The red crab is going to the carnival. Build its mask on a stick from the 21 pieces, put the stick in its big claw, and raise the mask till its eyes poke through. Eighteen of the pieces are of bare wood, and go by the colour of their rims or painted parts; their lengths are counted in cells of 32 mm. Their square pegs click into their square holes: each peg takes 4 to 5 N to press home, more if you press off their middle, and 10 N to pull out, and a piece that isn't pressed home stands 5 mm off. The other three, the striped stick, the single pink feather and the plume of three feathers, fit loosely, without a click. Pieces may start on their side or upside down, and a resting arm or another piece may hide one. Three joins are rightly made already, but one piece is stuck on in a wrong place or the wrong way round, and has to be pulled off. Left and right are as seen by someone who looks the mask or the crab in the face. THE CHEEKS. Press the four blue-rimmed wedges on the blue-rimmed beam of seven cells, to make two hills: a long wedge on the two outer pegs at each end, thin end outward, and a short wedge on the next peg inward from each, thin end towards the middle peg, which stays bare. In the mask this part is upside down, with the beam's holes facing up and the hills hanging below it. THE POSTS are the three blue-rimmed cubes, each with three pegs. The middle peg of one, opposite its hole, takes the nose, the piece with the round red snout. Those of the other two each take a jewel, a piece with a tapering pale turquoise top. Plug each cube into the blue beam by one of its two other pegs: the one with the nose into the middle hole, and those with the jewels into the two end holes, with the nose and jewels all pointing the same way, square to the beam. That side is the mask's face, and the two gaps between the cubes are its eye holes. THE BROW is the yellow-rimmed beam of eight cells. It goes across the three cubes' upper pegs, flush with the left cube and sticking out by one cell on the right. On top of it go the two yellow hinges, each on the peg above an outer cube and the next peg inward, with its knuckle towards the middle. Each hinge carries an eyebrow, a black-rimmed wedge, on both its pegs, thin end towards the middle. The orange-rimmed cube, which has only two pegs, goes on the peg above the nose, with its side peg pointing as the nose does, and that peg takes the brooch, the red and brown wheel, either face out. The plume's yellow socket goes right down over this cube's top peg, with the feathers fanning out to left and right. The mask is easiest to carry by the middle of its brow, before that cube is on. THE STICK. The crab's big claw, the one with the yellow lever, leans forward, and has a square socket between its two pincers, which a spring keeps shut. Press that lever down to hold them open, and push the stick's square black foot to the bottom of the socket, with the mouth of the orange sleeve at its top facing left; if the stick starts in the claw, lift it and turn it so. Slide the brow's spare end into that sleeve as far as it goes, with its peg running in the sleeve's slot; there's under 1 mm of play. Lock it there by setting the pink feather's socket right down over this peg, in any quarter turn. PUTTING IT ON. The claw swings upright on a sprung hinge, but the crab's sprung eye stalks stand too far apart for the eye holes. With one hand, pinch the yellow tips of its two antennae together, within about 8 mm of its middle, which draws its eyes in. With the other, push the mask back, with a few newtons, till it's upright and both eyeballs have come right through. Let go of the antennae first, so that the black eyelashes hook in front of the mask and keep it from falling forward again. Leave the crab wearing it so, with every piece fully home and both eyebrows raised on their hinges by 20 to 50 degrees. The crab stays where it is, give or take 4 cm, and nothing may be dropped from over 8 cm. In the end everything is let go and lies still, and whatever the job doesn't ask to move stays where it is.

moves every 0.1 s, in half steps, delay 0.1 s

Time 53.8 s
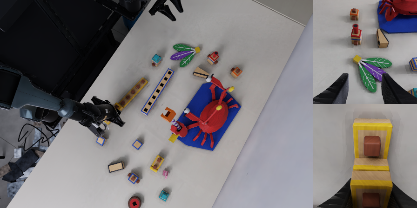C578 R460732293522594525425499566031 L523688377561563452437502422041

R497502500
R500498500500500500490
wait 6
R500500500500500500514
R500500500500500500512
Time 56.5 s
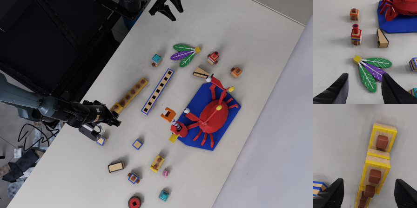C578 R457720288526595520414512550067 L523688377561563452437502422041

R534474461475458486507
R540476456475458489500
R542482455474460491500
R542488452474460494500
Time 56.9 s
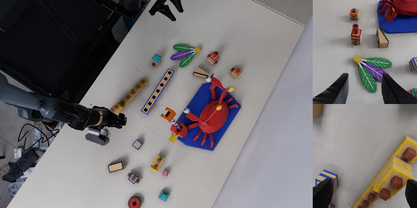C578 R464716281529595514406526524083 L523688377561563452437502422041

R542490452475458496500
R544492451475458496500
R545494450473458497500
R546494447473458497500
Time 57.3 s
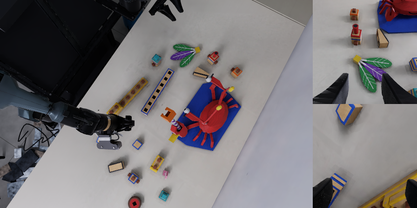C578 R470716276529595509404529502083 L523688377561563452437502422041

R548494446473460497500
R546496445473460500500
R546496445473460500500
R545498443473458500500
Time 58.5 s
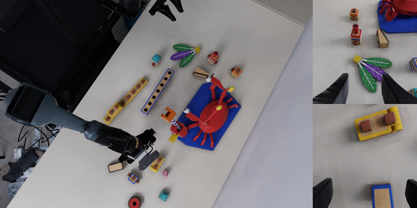C578 R493721251527596490430513430083 L523688377561563452437502422041

R535502446476468505500
R526500454481474504500
R520502463487482502500
R515502470488488501500
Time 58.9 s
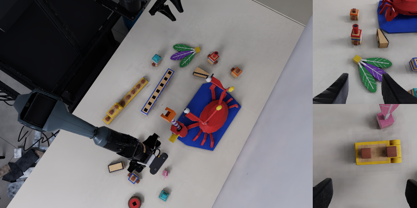C578 R498723245527595486442504419083 L523688377561563452437502422041

R513502473490490500500
R514500475492492499500
R515496480493494497500
R515496480492496496500
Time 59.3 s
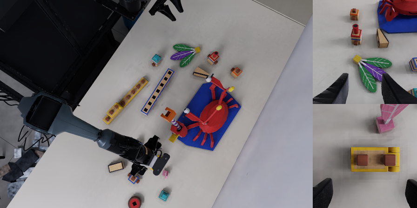C578 R498726243526595485446502416083 L523688377561563452437502422041

R515498480494498495500
R514498482494498495500
R513494483495498496500
R511490485495500496500
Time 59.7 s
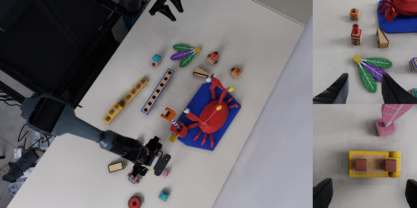C578 R499728242526595485447501416083 L523688377561563452437502422041

R511486485495500496500
R509486486
R508486487
R508486487
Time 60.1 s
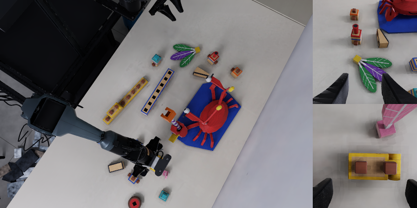C578 R500728242526595484447501415083 L523688377561563452437502422041

R506486488
R506488488
R508488487
R508486487
R506486488
R506486488
R508486487
R506486488
R506486488
R508486487
R506486488
R506486488
R506486488
R506486488
R508486487
R506486488
R506488491
R504490492
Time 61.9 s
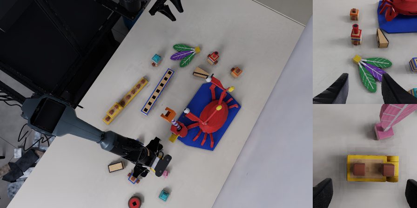C578 R500728241526595483447500415083 L523688377561563452437502422041

R505490494
R504490495
R504492495
R504492495
R504492495
R504492495
R504492495
R504492495
R502492496
R503492498
R503494498
R502494499
R502496499
R500496500
R500496500
R500496500
R500496500
R500496500
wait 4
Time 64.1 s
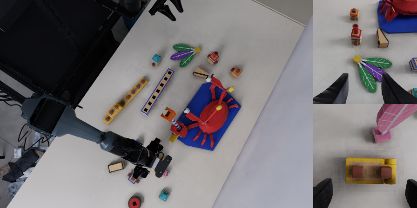C578 R500727240527595483447500415083 L523688377561563452437502422041

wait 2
R503508498
R506516498502502499500
R511524495
R511532492
R510538493503500500500
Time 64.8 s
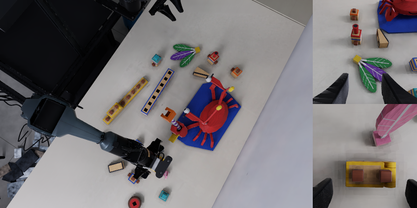C578 R502728239529594482447500415083 L523688377561563452437502422041

R508532497
R508528497
R509526499
R510526497
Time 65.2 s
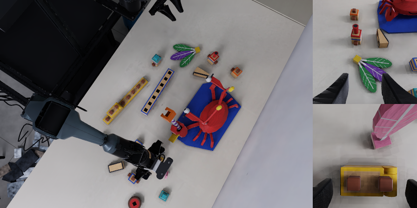C578 R502731238529594482446500416083 L523688377561563452437502422041

R509524499502500499500
R506522498
R504522499
R501522502
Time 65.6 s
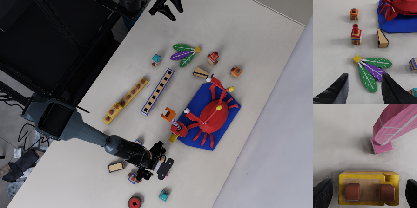C578 R504733237530593482446501416083 L523688377561563452437502422041

R500520503
R498516504502500503460
R498516504502500503460
R500512503502500503460
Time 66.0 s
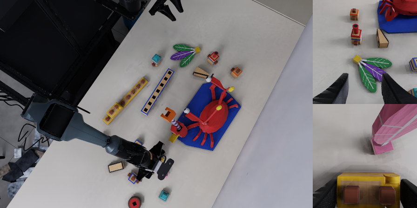C578 R504734237530594482446501416066 L523688377561563452437502422041

R500510503502500503460
R500510503502500503460
R498510504502500503460
R496510505
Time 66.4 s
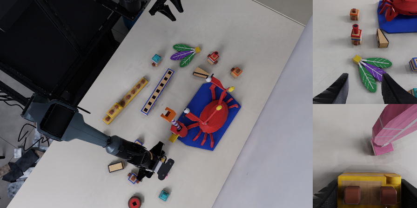C578 R504734237530594482446501416063 L523688377561563452437502422041

R496510505
R498510504
R498510504
R496510505
R496510505
R496510505
R496510505
R496510505
R498510504
R498508504
R498508504
R498510504
R498508504
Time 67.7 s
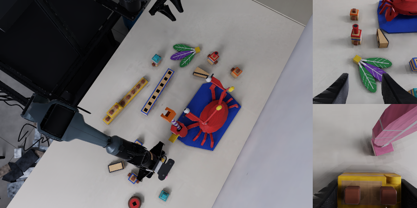C578 R504734237530594482446501416063 L523688377561563452437502422041

R498508504
R498506504
R496498505
R496488505
R496472508501498502490
R495456513
R494444536499492498490
R495436558497488492490
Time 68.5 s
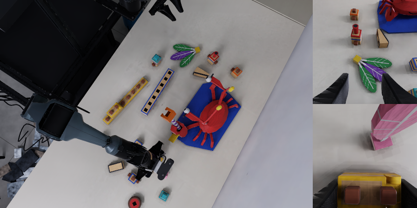C578 R502732238527595483446501416063 L523688377561563452437502422041

R492446577497484492490
R487460588497484492490
R489468577496486491490
R485472575497486490490
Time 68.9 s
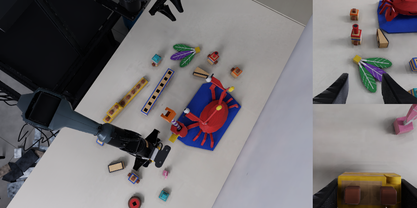C578 R499725252531594485453501412063 L523688377561563452437502422041

R480474576496486491490
R479476570496486491490
R472486567498486494490
R465496567498486497490
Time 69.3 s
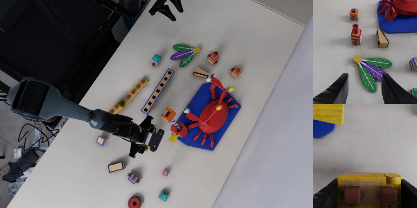C578 R495723262533593487459502409063 L523688377561563452437502422041

R466498556498488497490
R468512545499490498490
R472518537499492498490
R478518528499494498490
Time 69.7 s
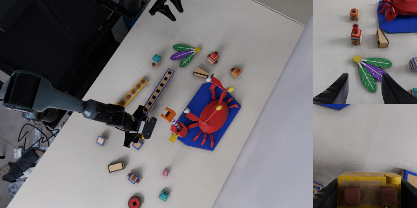C578 R488726272532594490466501406063 L523688377561563452437502422041

R487520517
R495518511498496497490
R500520507
R501516504
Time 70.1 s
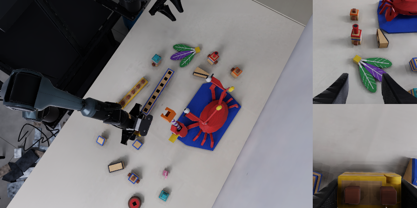C578 R486729274532594490466501406063 L523688377561563452437502422041

R501516504
R500516503
R501516502
R500518503
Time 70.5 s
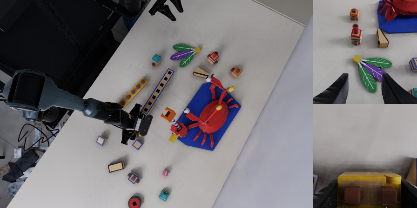C578 R486732274532594489466501406063 L523688377561563452437502422041

R502516503
R501514504
R500512503
R500510503
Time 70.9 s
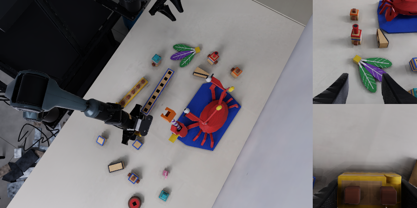C578 R486734274533594489466501406063 L523688377561563452437502422041

R498510504
R498510504
R498510504
R498510504
R498510504
R498510504
R498510504
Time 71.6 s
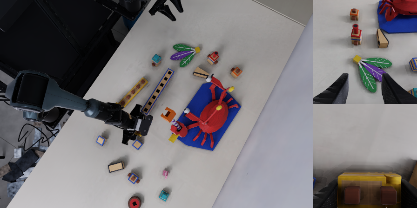C578 R486734274533594489467501406063 L523688377561563452437502422041

R498510504
R498510504
R498510504
R498510504
R498510504
R498510504
R498510504
R498510504501498502514
R498510504501498502512
R498510504501498502510
R498502504
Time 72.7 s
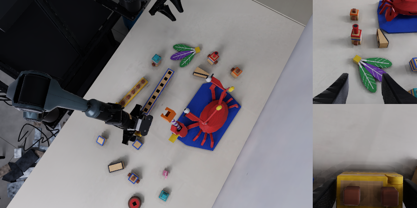C578 R486735274532594489467501406073 L523688377561563452437502422041

hold
hold
R498492504
R495488504
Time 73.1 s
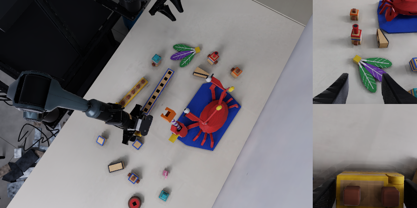C578 R486736274532594490467501405074 L523688377561563452437502422041

R489470505
R483450507
R481444508
R481448508
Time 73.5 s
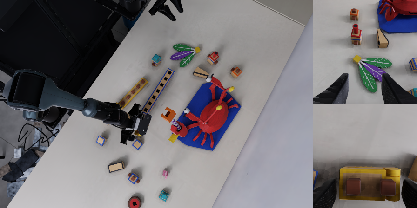C578 R484732275533594490467501405074 L523688377561563452437502422041

R485464506498498501500
R488478504498496501500
R488482501495488504500
R488480501492480506500
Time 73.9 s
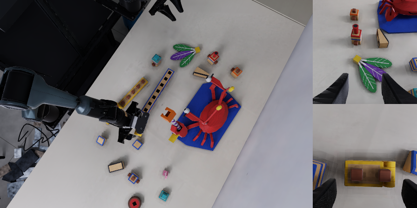C578 R483727275533594489469500405074 L523688377561563452437502422041

R486474501489468508500
R487468499487462509500
R487462499486458508500
R489460498486456508500
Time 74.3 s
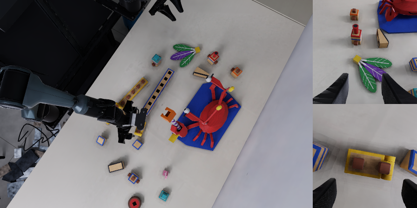C578 R480725276529595490486494401074 L523688377561563452437502422041

R489462498486456508500
R490462497487456509500
R490464497487458509477
R492466496489458508477
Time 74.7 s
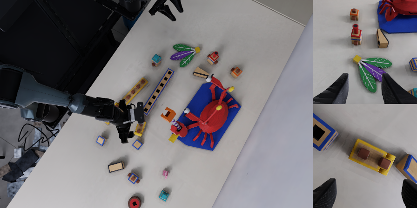C578 R478720276525596490516486402063 L523688377561563452437502422041

R495470496490456510489
R498472497491456511500
R500476497491456511500
R503480498492456513500
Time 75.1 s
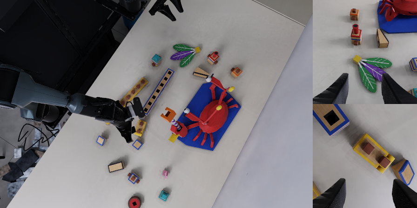C578 R477718276522597491538483409052 L523688377561563452437502422041

R508488497495456513500
R509496496496458515500
R510502497496458515500
R512504496497456517500
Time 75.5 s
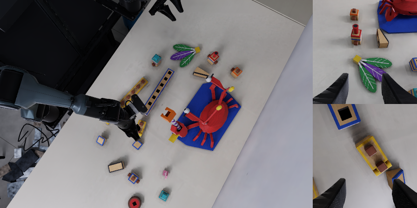C578 R479716275517598493563484424052 L523688377561563452437502422041

R513506498497456517500
R515506497500456517500
R515508497500456517500
R513510498502456516500
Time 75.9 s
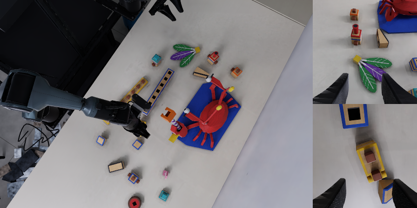C578 R483718275511599495579488440052 L523688377561563452437502422041

R513514498502458516500
R513516498503460515500
R509518499504470512500
R504516499503480508500
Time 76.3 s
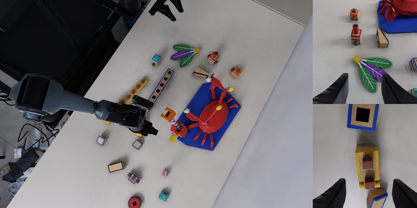C578 R486721274504600498592496460052 L523688377561563452437502422041

R500514500502486506500
R500510500501490504500
R502510499502494503500
R502512499
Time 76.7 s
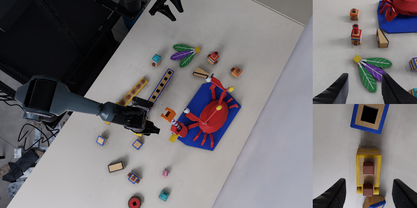C578 R486724274501600499595499468052 L523688377561563452437502422041

R502510499
R502504499
R502502499
hold
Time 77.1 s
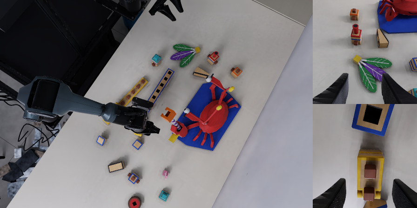C578 R486726275499600499595501469052 L523688377561563452437502422041

hold
hold
hold
R499506498
R500514497
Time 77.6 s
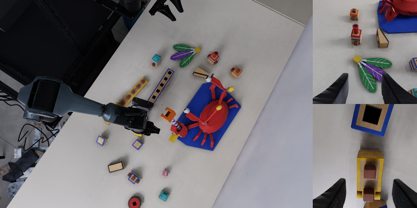C578 R486726275499600500595501469052 L523688377561563452437502422041

R500526497502502499500
R496532498
R494532499
R494524499500502500500
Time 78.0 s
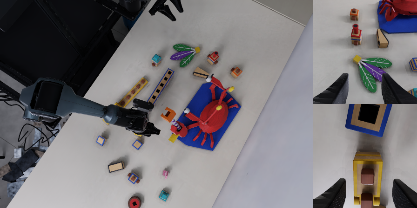C578 R486730274500600500595500468052 L523688377561563452437502422041

R497520500
R497518500
R497520500
R494518499
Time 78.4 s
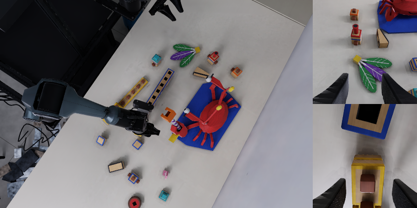C578 R486733274501600500595499468052 L523688377561563452437502422041

R496516501
R496514501
R496510501
R496506501
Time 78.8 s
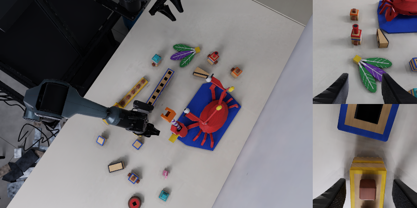C578 R486735274501600500595499468052 L523688377561563452437502422041

R496504501501502502460
R496502501501502502460
R496502501501502502463
R496502501501502502470
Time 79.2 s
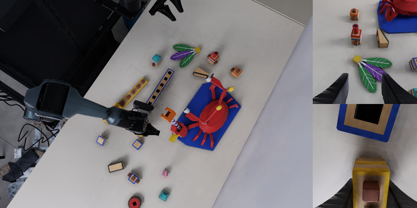C578 R486736274501600500595499468031 L523688377561563452437502422041

R496502501501502502470
R496502501501502502470
R496502501
R496502501
R496502501
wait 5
R497500500
R497498500
R498486501
R498474501
R494452505
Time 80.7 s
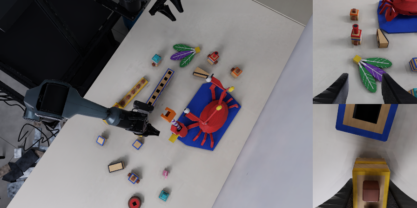C578 R486735274500600501594500467031 L523688377561563452437502422041

R490432510
R480414527498506494490
R469408547499510491490
R475422567500514493490
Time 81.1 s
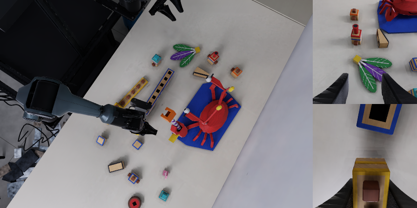C578 R483727276501600501593500464031 L523688377561563452437502422041

R486438579499516496490
R497454571500516497490
R509466575500520497490
R519474578500520497490
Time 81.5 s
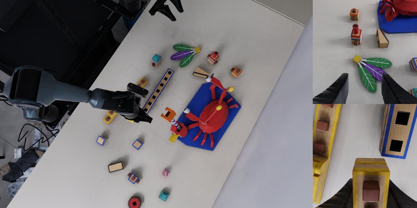C578 R480719288502600501590499456031 L523688377561563452437502422041

R529474578500522497490
R532480583500520497490
R529490585502520499490
R526494585500520500490
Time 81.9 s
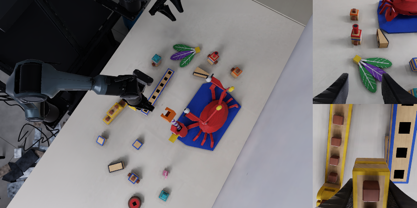C578 R484717302502600501583499444031 L523688377561563452437502422041

R522496578500518500490
R519496570500516500490
R515496558502514499490
R512494548502510499490
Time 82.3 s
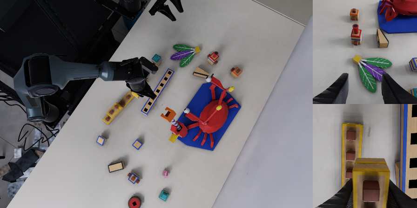C578 R486719314501600501577500437031 L523688377561563452437502422041

R511492532500506497490
R509496526
R508500524499502498490
R508502524
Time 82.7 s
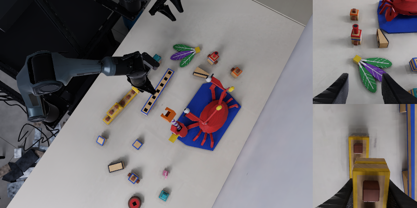C578 R486720317500600501575501434031 L523688377561563452437502422041

R510502520499502496490
R510496517
R511498515
R509502513
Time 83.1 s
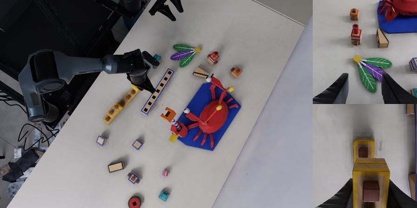C578 R485721319499600501574501433031 L523688377561563452437502422041

R508504511
R507502510
R507500507
R507496507
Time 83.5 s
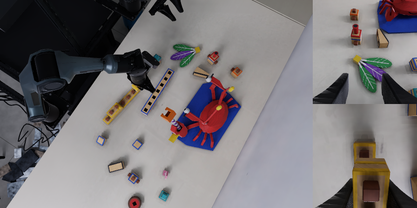C578 R485723320499600501574501432031 L523688377561563452437502422041

R507494507
R507494507
R507494507
R509494506
R509494506
R509494506
R507492507
R507492507
R508492504
R508492504
